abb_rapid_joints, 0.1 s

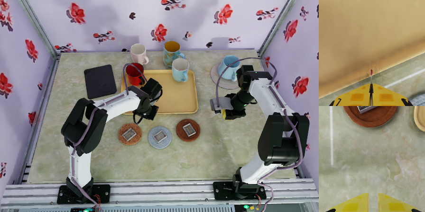R joints -2 94 73 -71 -15 -97, 282 -271 120, -2 26 -96, 100 9 0, 9. L joints -38 113 78 -40 -4 -12, 337 55 38, 24 -11 -96, -43 -90 -1, 1. Camera -158 16 955, 51 -1 -86, -2 -100 0
T_ROB_R: MoveAbsJ [-1.9,93.6,72.6,-70.5,-15.3,-97.4], vmax, fine, tool0;
T_ROB_R: g_MoveTo 9.2;
T_ROB_L: MoveAbsJ [-37.7,112.8,77.7,-39.7,-3.9,-11.6], vmax, fine, tool0;
T_ROB_L: g_MoveTo 0.6;

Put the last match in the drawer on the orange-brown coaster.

T_ROB_R: g_MoveTo 9.0;
T_ROB_L: MoveAbsJ [-36.4,100.3,63.1,-29.0,-1.3,-2.3], vmax, fine, tool0;
T_ROB_L: g_MoveTo 0.0;
